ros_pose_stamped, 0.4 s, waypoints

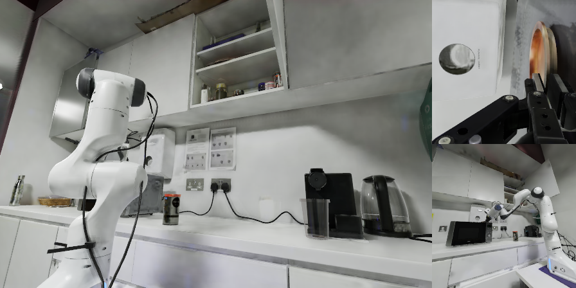R 488 494 687, 96 19 -21, -20 -4 -98, 11. Camera -373 -580 529, 85 47 25, 48 -88 3
pose: {position: {x: 0.4876, y: 0.4936, z: 0.6866}, orientation: {x: -0.600, y: 0.492, z: -0.401, w: 0.486}}
gripper: {position: 0.0111}

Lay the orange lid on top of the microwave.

pose: {position: {x: 0.4904, y: 0.4946, z: 0.6751}, orientation: {x: -0.646, y: 0.530, z: -0.349, w: 0.424}}
gripper: {position: 0.0116}
